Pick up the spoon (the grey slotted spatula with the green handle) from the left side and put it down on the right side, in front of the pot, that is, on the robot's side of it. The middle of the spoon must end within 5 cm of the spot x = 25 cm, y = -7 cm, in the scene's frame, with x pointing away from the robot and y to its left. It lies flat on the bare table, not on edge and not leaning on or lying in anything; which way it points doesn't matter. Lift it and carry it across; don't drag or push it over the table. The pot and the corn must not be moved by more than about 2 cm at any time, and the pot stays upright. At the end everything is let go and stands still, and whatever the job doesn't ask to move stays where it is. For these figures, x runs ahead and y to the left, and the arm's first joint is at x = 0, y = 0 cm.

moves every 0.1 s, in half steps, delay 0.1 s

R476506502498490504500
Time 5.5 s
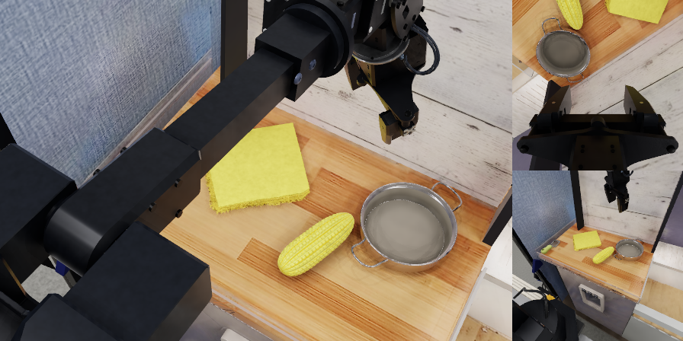C555 R529603342520596521461488592053

R452512505497480508500
R434518504497478510500
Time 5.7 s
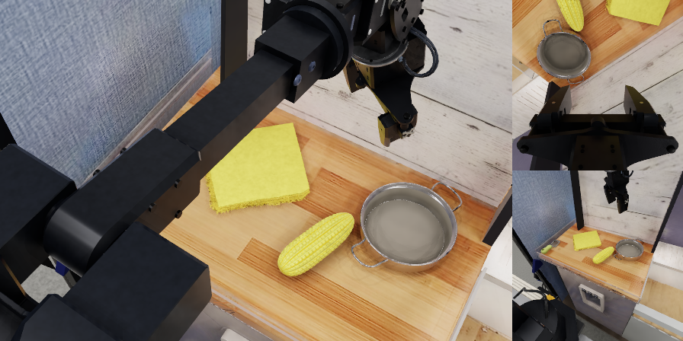C555 R528605342518596520460489591053

R420518507499478510500
R422516507499480508500
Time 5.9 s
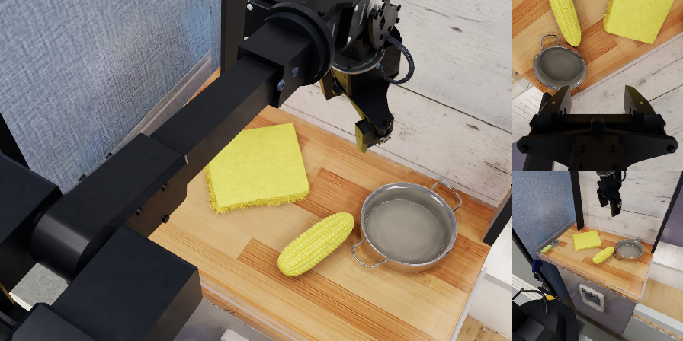C555 R522607342513597519455489589053

R424516507498480506500
R422518509501480508500
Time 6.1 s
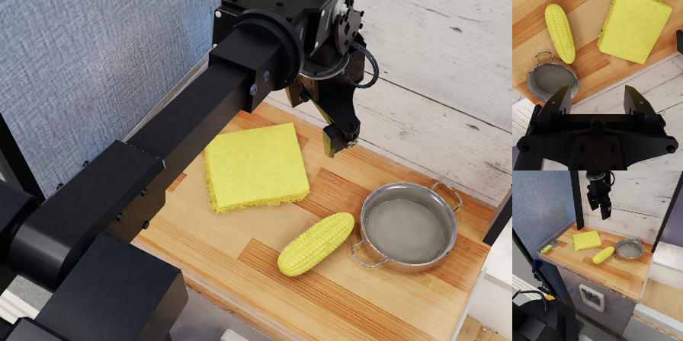C555 R515609342509598518450489586053

R420518509501482508500
R446510508500488504500
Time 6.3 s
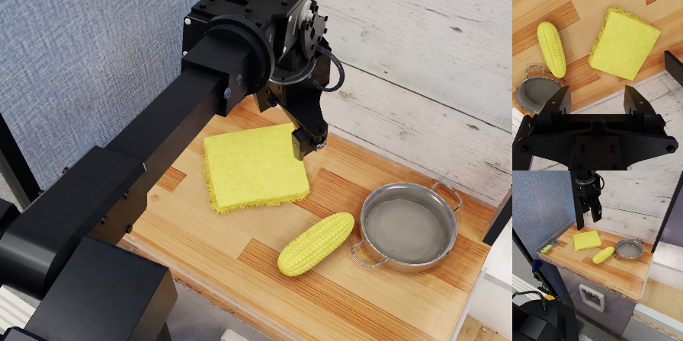C555 R508611342506598518445488583053

R446510506500486506476
R434516506501484508476
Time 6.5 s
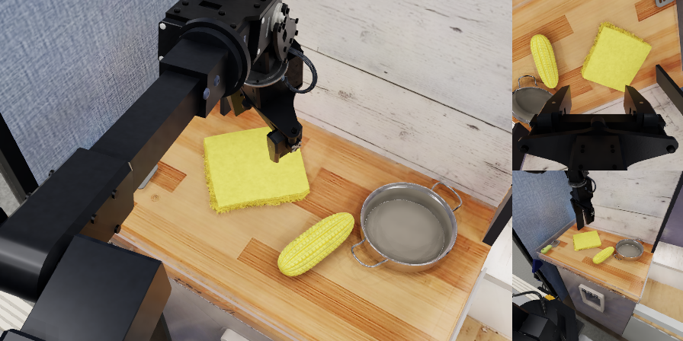C555 R503612343504598517443488581048

R420520507501482508487
R446512506500486504500
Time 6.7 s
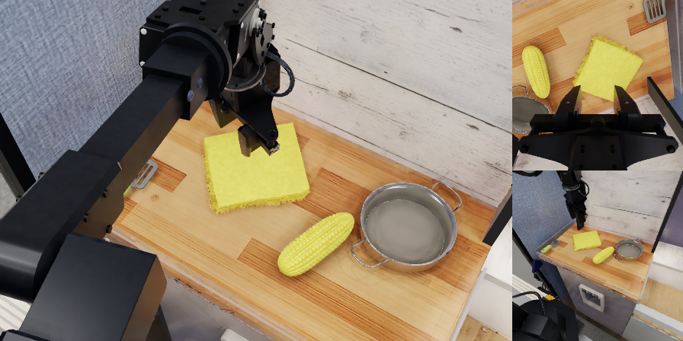C555 R497614343501599517439487578030

R446514504500486504500
R436522506501486508500
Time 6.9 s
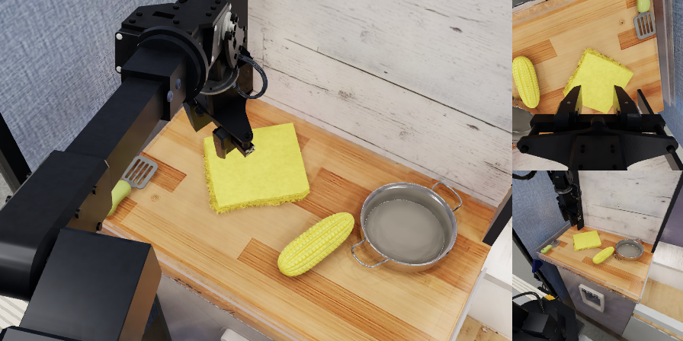C555 R492616344499599516436487576030

R422528505499482508500
R448516504498486504500
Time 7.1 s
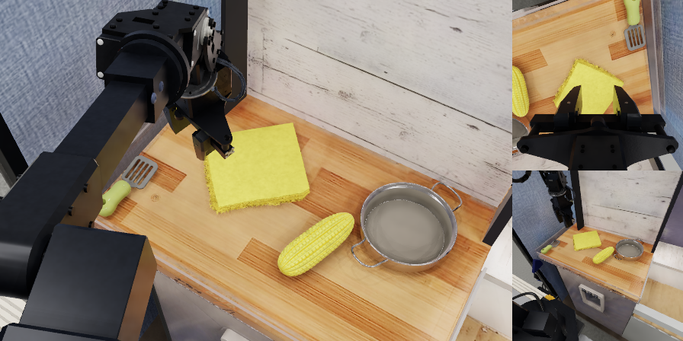C555 R486617344496598517434485573030

R450524501496486506500
R438532504499484508500
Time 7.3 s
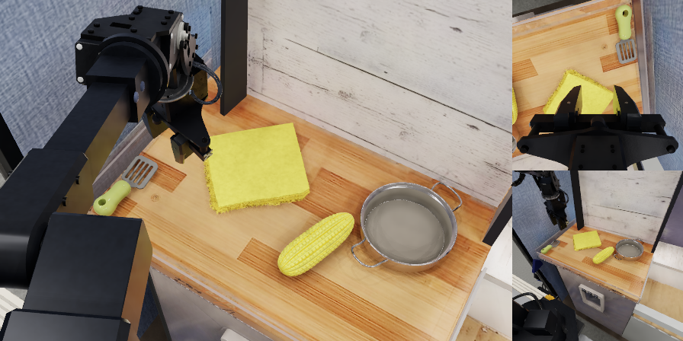C555 R482619345494599516431484571030

R426540503497482508500
R450526501496486506500
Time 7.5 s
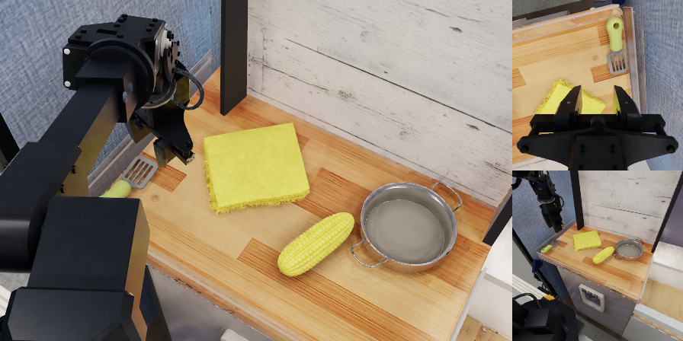C555 R476623346491598515428483567030

R462532501498488506500
R464540502498486506500
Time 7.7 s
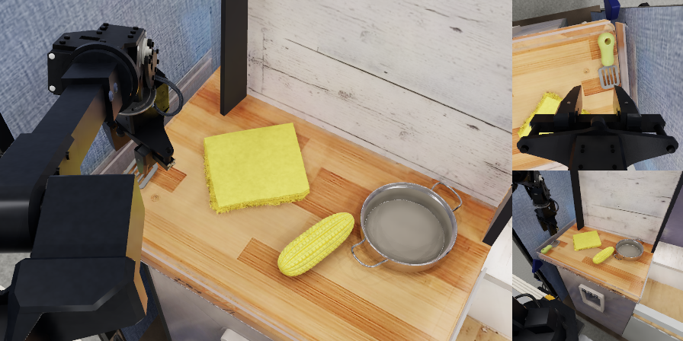C555 R472625346488598514427482565030

R464542498496484506500
R468534498498486506500
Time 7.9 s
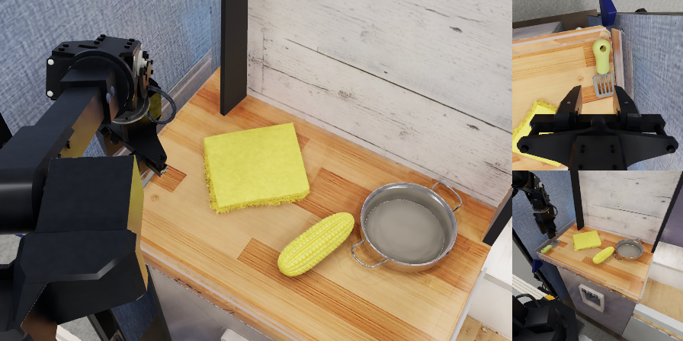C555 R469629346485598513424481563030

R480520497498492502500
R488518499
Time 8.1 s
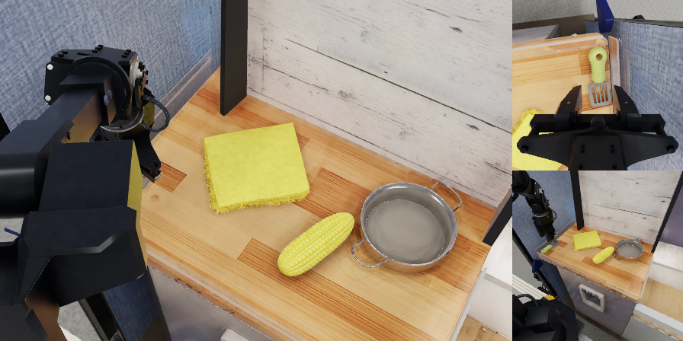C555 R467632346484598512423480560030

R492520501
R492522501
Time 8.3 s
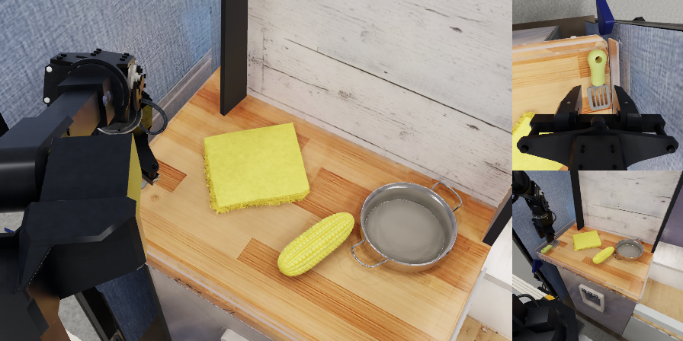C555 R466633346484598511422480560030

R492520499
R492518499
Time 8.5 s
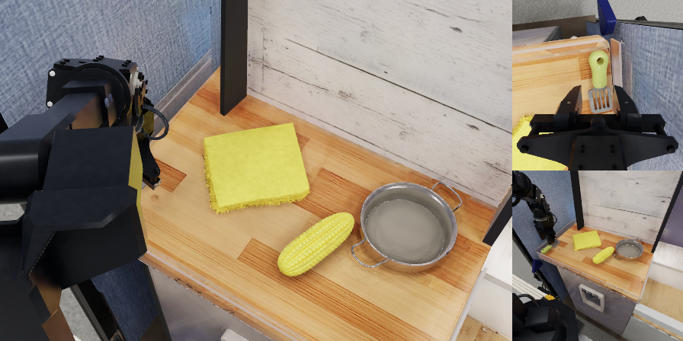C555 R466636346484598511423481560030

R492516499
R492516499
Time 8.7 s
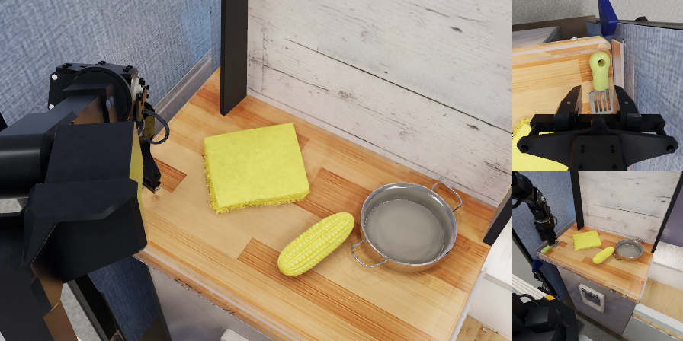C555 R466637346484598511423481560030

R492514499
R492508499
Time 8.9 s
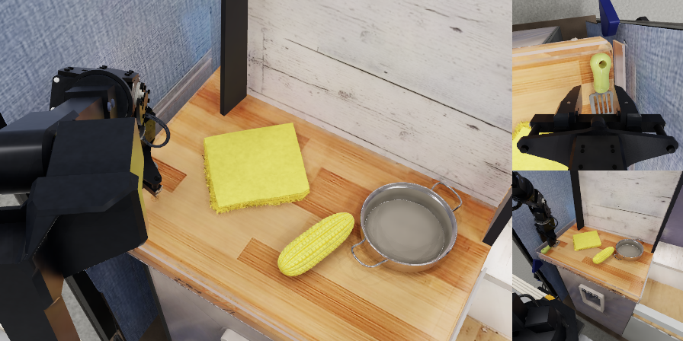C555 R466638346484598511423481560030

R492502499
R492502501
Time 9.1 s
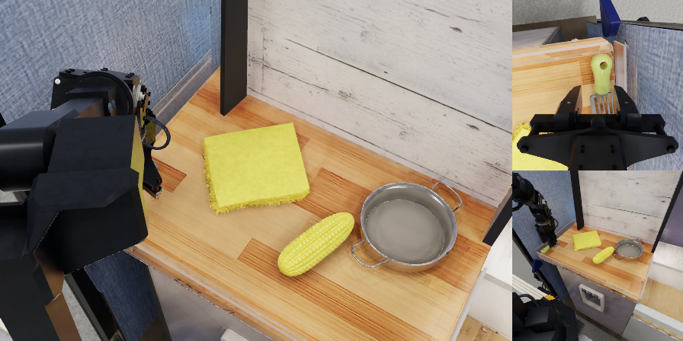C555 R466639346484598511423481561030

R492502501
R494502500
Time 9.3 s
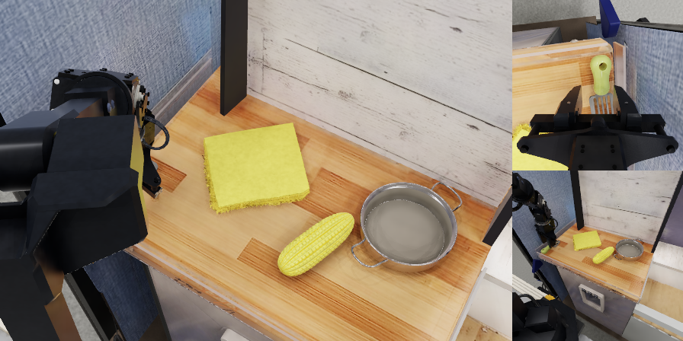C555 R466639346484598511422480560030

hold
hold
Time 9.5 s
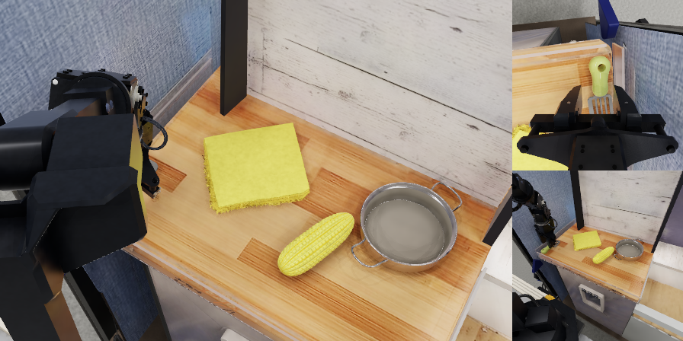C555 R466639346483598511422480559030

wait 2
R496506496
R490514495
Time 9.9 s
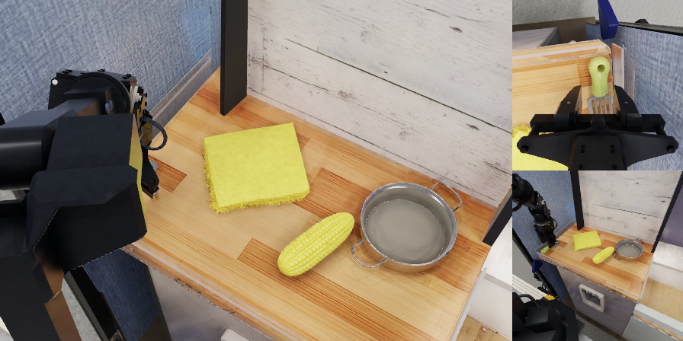C555 R465639346483598511422480559030

R492520495
R496522496
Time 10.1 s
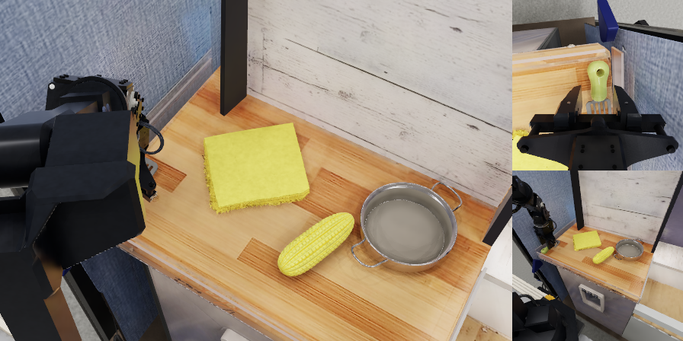C555 R464641346483598511422480559030

R500520498
R500518500
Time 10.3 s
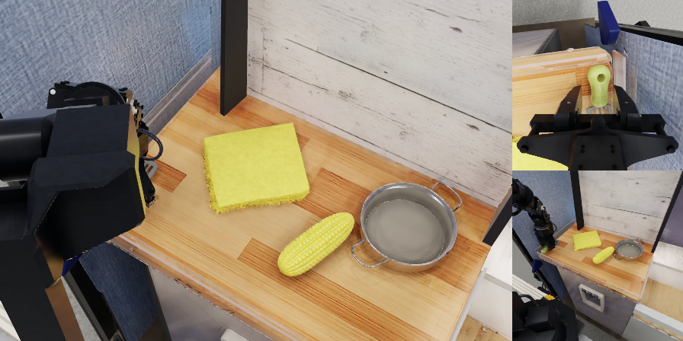C555 R464643346483598511422480559030

R500514500
R500510500
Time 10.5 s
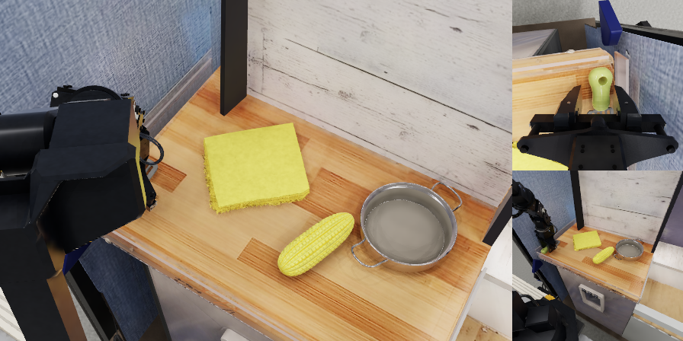C555 R464645346483598511422480559030

R500506500500500500492
R500502500500498500492
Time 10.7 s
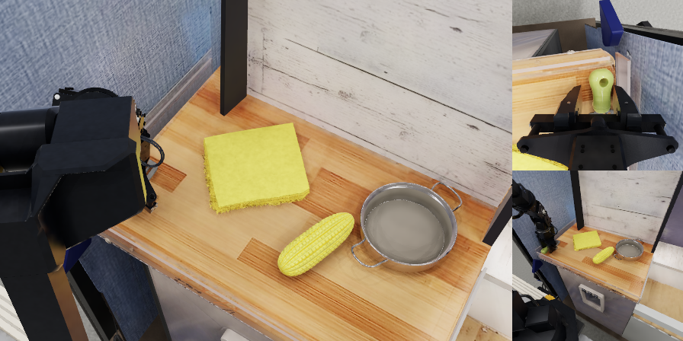C555 R464646346483598511422480559028

R500500500500500500484
R500500500500500500486
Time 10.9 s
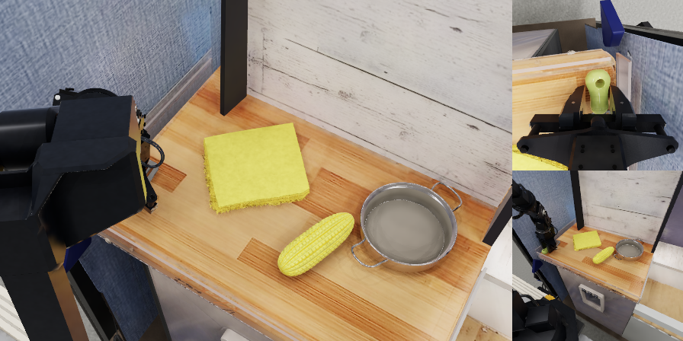C555 R464646346483598511421480558022

R500500500500500500487
R500500500500500500492
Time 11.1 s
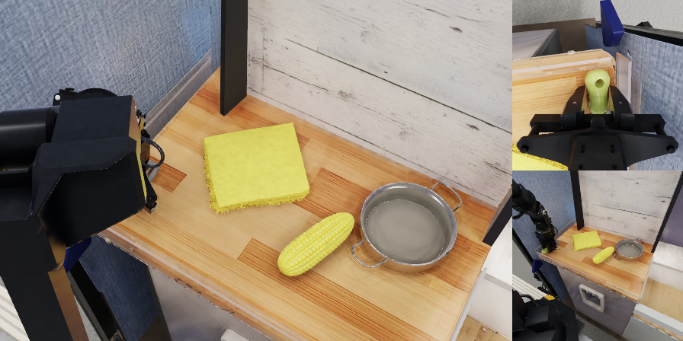C555 R464646346483598511421480558020

R500500500500500500492
R500484500500500500492
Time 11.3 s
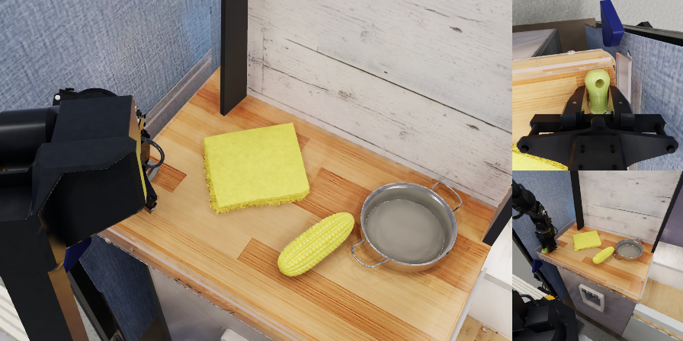C555 R464646346483598511421480558020

R500468500
R504448500
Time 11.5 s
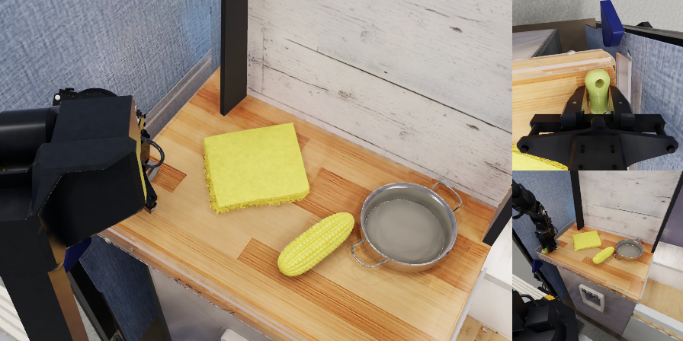C555 R464645345483598510422480559020

R506430500
R514432499
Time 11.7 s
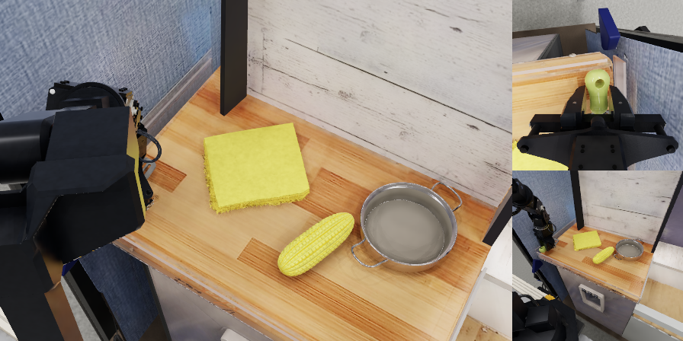C555 R463640344482598509422480559020

R524442496
R518466497
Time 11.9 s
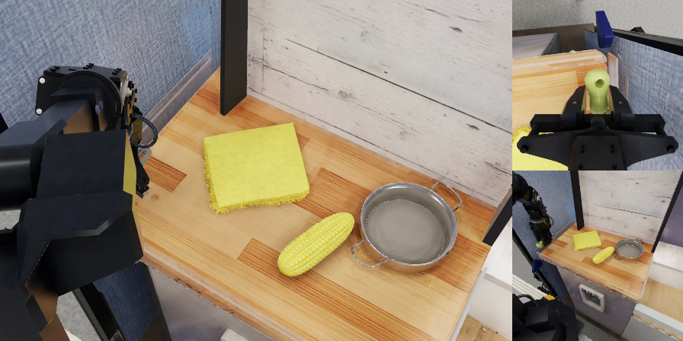C555 R464634343481598509421479558020

R514484505
R510492503
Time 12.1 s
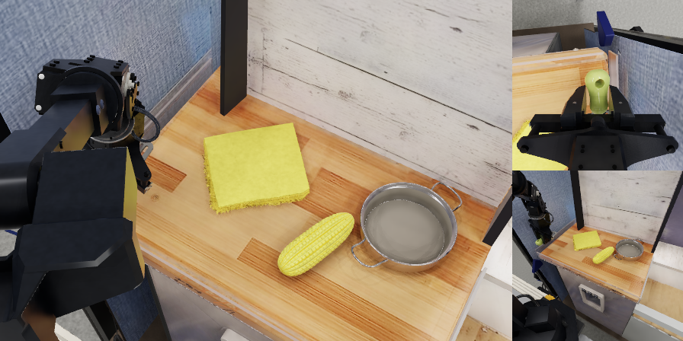C555 R464632343481598510422479558020

R508494503
R508494503
R510494503
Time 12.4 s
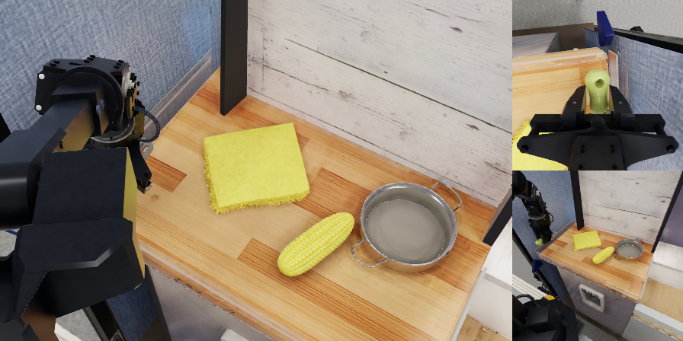C555 R465632343481598510422479558020

R506494502
R504496502
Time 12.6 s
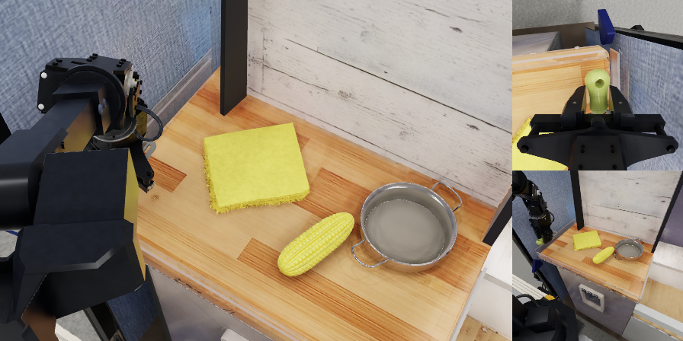C555 R465632343482598510422479559020

hold
hold
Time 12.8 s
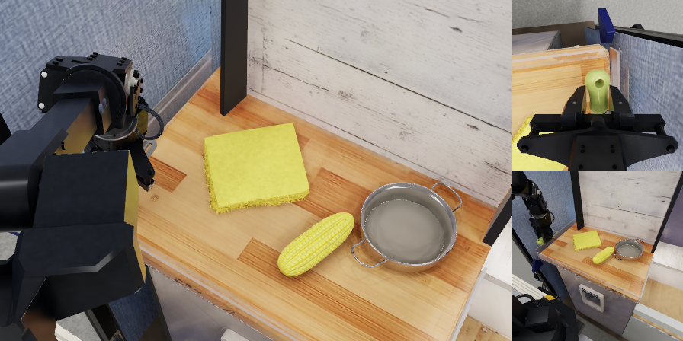C555 R466631343482598510422479559020

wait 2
R521492489500508500490
R542486475500514500490
R558486466500514500490
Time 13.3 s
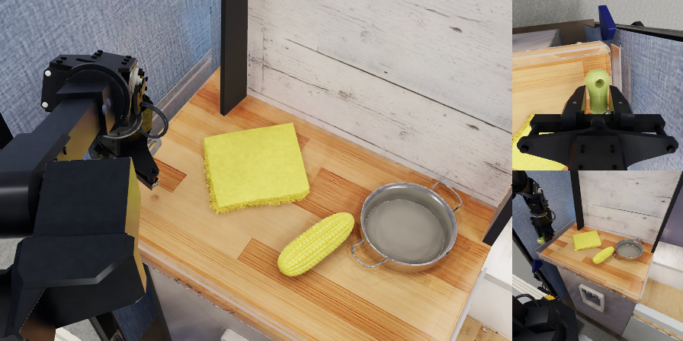C555 R468630343482598512424478561020

R562490462500512500490
R563492460500512500490
